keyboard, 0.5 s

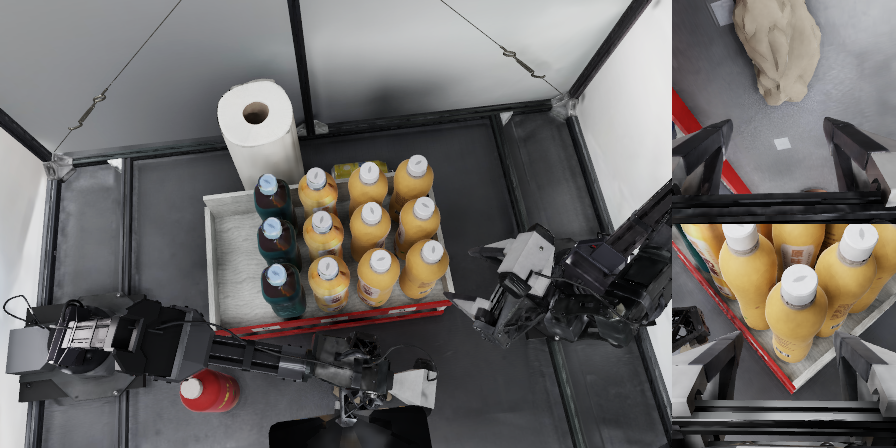R 173 736 189, -64 63 43, 55 -2 84, 69. L 9 980 53, -17 98 3, -15 0 -99, 69. Camera 1062, -2 94 34, 100 2 0

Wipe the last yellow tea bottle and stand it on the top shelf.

-
